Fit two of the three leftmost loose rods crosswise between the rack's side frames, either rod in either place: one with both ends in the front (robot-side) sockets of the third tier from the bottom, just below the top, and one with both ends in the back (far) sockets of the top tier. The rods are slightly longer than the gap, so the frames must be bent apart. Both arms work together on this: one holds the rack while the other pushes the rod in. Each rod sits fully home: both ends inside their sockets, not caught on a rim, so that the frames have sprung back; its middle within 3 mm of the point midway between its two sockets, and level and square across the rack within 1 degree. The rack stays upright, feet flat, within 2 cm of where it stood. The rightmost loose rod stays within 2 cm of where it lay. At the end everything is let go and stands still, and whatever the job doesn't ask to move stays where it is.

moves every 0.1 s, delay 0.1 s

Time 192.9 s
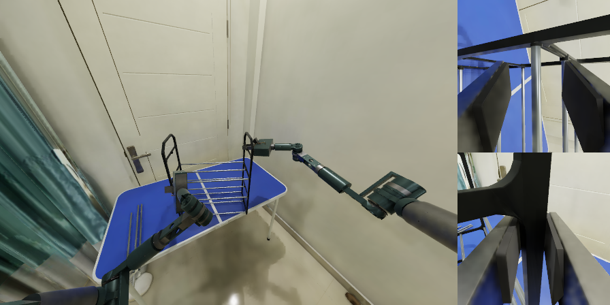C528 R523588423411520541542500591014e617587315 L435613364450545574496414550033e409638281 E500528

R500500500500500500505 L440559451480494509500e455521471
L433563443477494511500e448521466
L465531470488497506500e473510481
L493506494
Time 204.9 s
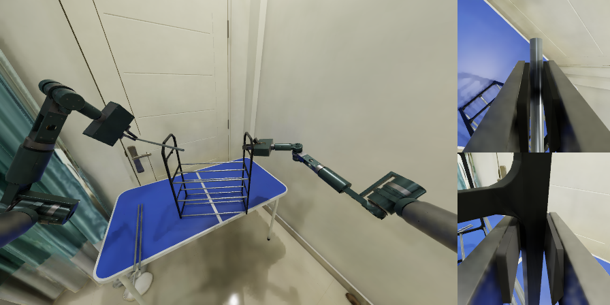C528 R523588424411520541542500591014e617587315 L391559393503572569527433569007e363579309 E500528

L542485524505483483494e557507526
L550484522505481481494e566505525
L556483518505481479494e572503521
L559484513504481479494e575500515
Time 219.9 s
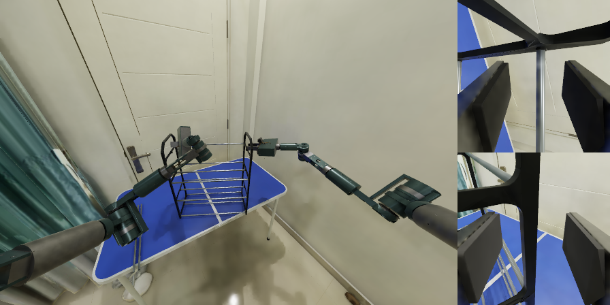C528 R529586421411520541542500591039e624588312 L438573399449543575495412547033e412595316 E500528

L517487480e511496500
L505497496
hold
hold
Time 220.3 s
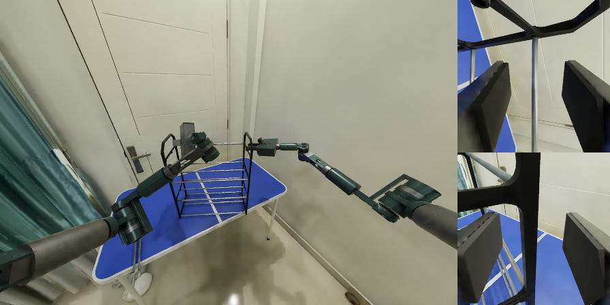C528 R529586420411519541542500591039e628588311 L440571396449542575495412547033e415593316 E500528

hold
R513498495e511500496
R534493485e532501487
R539493484e536501485
R521497492e518500492
R505500498
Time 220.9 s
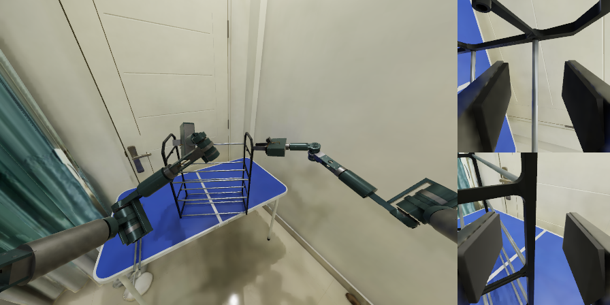C528 R541584416411520542543500590039e635588308 L441571396450542575495412547033e416593316 E500528

hold
hold
hold
hold
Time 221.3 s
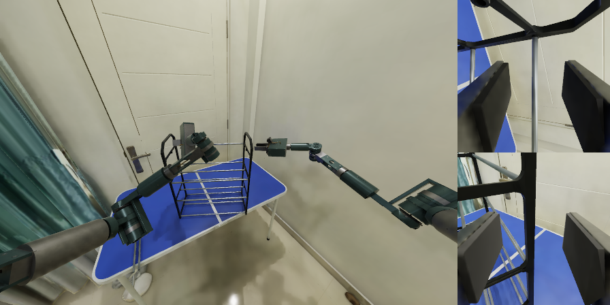C528 R540584416411520541542500591039e635588308 L440571396450542575495412547033e416593316 E500528

hold
hold
hold
hold
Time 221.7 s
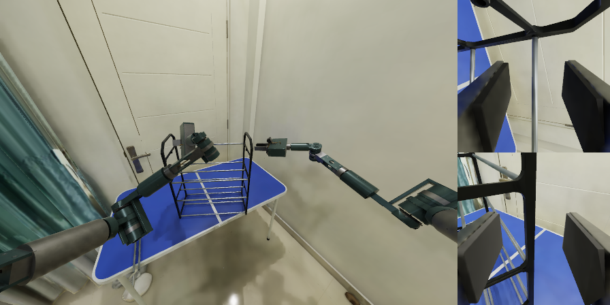C528 R540584416411520541542500591039e635588308 L440571396450542575495412547033e416593316 E500528

hold
hold
hold
hold
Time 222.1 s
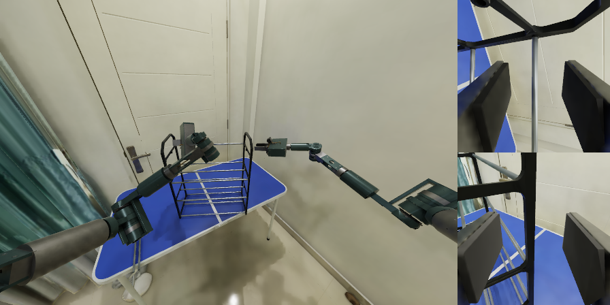C528 R540584416411520541542500591039e635588308 L440571396450542575495412547033e416593316 E500528

hold
hold
hold
hold
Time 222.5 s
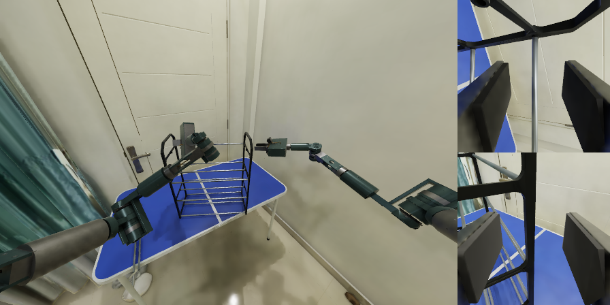C528 R540584416411520541542500591039e635588308 L440571396450542575495412547033e416593316 E500528

done
